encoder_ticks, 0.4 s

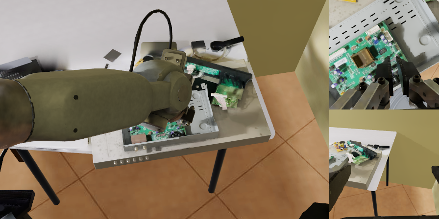R joints -100 63 72 133 40 -31 -26, 420 -332 227, 93 26 -27, 27 -96 0, 100. L joints -54 -76 106 -91 -152 24 -27, 569 4 95, 32 -15 -93, -42 -91 0, 8. Camera 106 86 887, 53 -6 -85, -12 -99 0
909,2760,2873,3558,2502,1701,1748,100,1431,1179,3250,1011,317,2321,1737,8

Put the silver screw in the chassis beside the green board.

909,2760,2873,3558,2502,1701,1748,100,1528,1118,3148,1108,307,2335,1634,0
